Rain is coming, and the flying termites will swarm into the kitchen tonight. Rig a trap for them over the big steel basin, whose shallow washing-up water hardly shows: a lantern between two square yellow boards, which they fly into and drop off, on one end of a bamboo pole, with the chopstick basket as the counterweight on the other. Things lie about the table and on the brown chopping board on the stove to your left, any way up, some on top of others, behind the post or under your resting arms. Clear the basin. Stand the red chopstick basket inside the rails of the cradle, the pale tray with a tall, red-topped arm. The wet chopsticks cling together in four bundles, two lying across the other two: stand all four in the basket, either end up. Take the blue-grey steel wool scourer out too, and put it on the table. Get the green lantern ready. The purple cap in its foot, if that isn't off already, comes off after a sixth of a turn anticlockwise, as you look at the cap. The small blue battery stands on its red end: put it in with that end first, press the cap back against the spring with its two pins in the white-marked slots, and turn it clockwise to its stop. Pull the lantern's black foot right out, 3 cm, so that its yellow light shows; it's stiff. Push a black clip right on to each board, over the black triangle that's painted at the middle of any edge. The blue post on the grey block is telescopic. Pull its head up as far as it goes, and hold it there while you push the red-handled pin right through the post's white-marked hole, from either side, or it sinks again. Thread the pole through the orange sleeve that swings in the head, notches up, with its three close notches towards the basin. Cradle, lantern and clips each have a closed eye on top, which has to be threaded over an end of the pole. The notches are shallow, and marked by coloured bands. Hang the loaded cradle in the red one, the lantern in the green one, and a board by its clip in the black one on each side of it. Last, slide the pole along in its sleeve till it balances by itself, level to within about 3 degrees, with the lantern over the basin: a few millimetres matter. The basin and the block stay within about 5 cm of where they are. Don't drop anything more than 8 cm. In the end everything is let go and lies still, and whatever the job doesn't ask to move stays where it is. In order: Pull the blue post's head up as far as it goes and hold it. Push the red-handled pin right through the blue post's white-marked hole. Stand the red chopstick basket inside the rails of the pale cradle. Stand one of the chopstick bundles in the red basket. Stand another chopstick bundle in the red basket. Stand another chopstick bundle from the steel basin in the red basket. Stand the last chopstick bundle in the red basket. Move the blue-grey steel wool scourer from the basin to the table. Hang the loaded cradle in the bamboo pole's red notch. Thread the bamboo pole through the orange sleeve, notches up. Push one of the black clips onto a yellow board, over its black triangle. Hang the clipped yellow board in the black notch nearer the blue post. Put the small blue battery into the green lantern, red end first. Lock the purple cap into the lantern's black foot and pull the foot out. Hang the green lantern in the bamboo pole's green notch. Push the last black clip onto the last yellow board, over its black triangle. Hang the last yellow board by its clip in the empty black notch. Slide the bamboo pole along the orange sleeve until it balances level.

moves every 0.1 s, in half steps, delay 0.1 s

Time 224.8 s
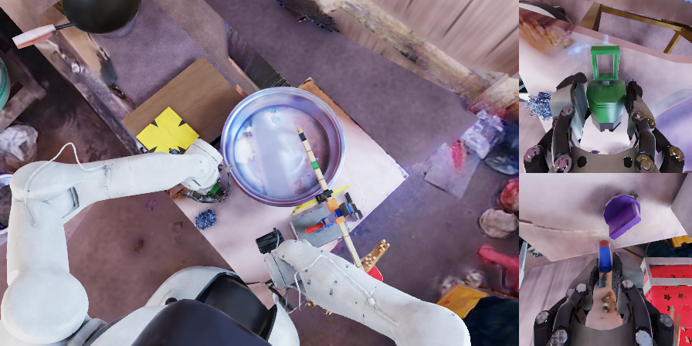C577 R524784242508598484590500543015e573675219 L467789308500600499557500582043e394701287

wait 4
R498470504 L503470498499500498490
R495442507 L505440497498498497490
R485420511505496501490 L520418495497496483490
R480414505507490505490 L532414488495496475490
R471418494511484507490 L532434484494496473490
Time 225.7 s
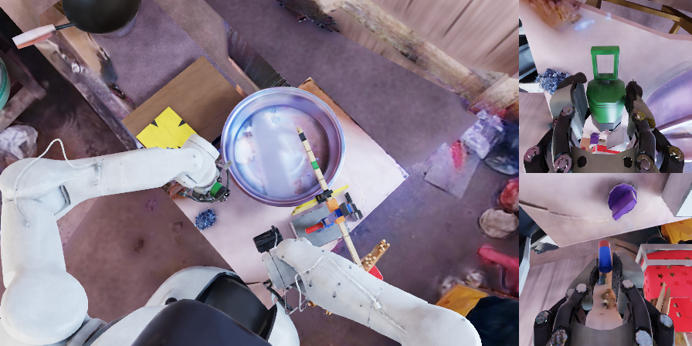C577 R522773243507599485589500545015e574670218 L470778305507600496556499583043e391697287

R468428488514482508490 L531452487494496473490
R467432482514480508490e520476475 L525464483493496476490
R470432487514478508490e520476475 L527462482493494476490
R467430491513478511490 L530462480492494474490
R472434495514480508490 L527466482492496477490
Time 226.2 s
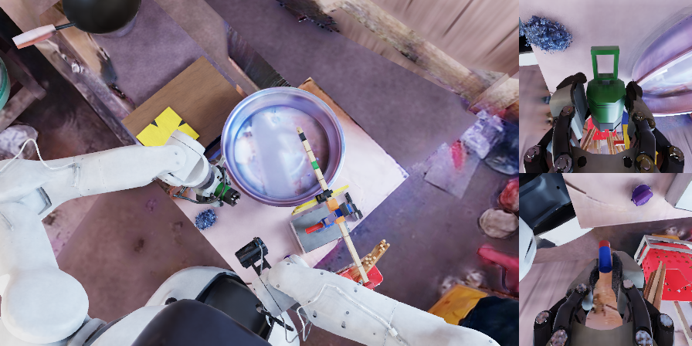C577 R514756239501600496580501559015e579661213 L478766300530595490552493585043e383693286

R475424505517476509490 L530460480492496474490
R475412512518470511490 L539452475489494469490
R483414526518472511490 L536454475489494469490
R488424532517476509490 L529460479491494473490
R495436531514482508490 L524466482494496478490
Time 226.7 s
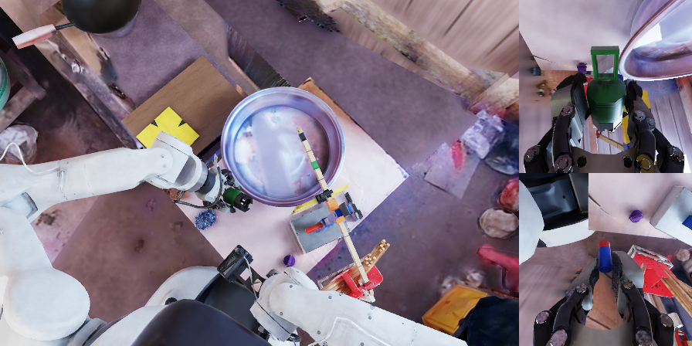C577 R508736243491599510563498578015e582652206 L488755293555582483545488589043e378691282

R498440536513482506490 L524468482493496479490
R502440543513482506490 L527466482492496477490
R504440551513482506490 L527466482493494476490
R509444555512484505490 L527466482493494476490
R513450559512484505490 L525466479492496477490
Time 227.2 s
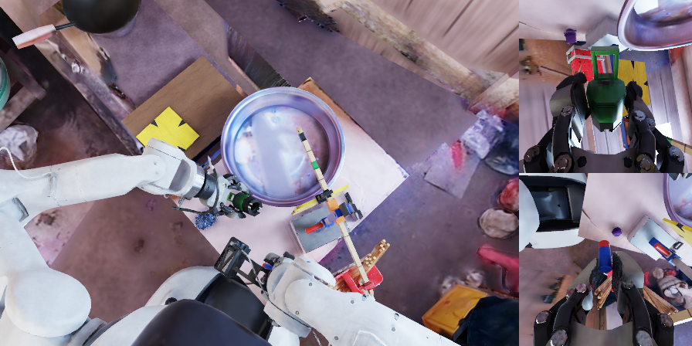C577 R508723252483597517550494586015e584648201 L495747289570569481539486591043e375691280

R515452563510484506490 L526466481493496479490
R511470540506494503490 L515480489498498488490
R511472540505496501490 L515480489497498486490e496514489
R511472544505490501490 L519474489495496482490e497518486
R514470549506492503490 L522474485493496483490
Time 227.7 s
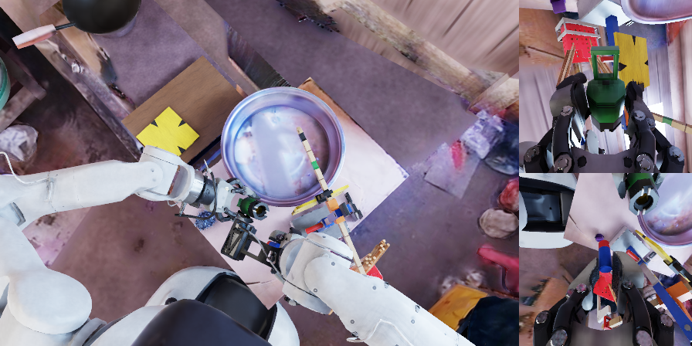C577 R511714265478595521539489591015e584647200 L501740285582554480533485593043e373692278

R511476540506494503490 L518480487495498487490
R507482528505494501490 L513484490497498490490
R501494522 L507490496
R497500523501496502490 L503494498
R495504519 L502496499
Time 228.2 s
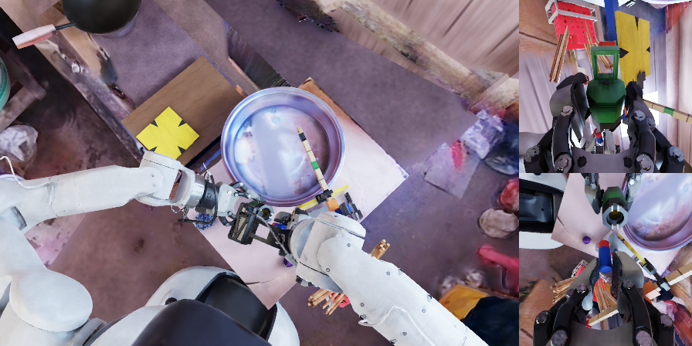C577 R512710272475594523535487593015e583647202 L503737283585548479531485594043e373694276

R497504515503498501490 L502496499
R498504513
R498504513500498500490
R497504515500496500490
R497504511
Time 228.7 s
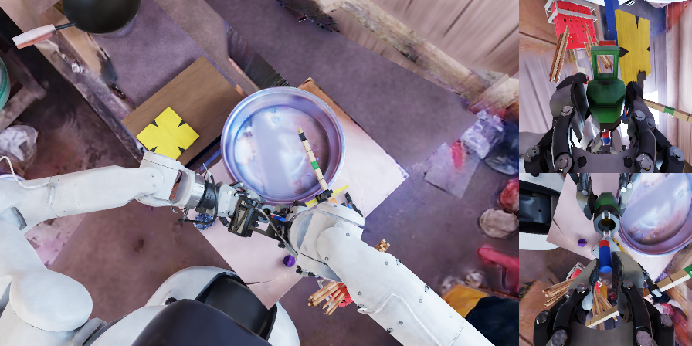C577 R512711276475594523533486593015e582648204 L503737283585548480531485594043e373694276

R498502504
hold
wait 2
R495508503
R491514505502502499490
R491516505
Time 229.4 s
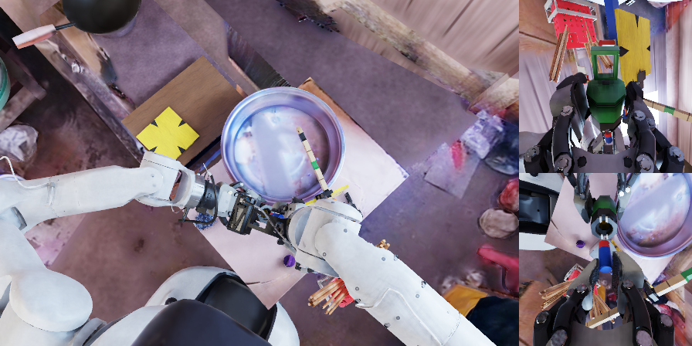C577 R511713277475594524534485593015e581648205 L503736283585548480531485594043e373694276

R493510500
R494510501
R492512502499500498490
R492512502
R493512504501502497490
